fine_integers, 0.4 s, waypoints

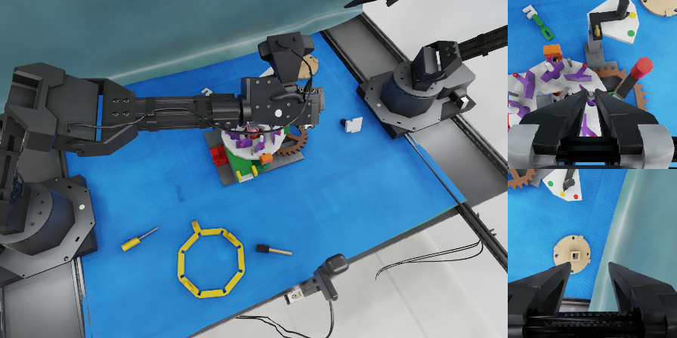R 137 -271 298, 34 48 -81, 81 29 51, 39. L 28 -76 159, 68 -12 -73, -16 -99 2, 7. Camera -331 135 646, 42 -20 -89, -39 -92 2
13688,-27123,29838,15886,24964,9536,3864,2818,-7629,15924,28418,-2254,11290,659

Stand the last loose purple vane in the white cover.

13711,-27116,29837,15865,24963,9547,3991,2882,-7714,14454,28303,-2538,11537,0
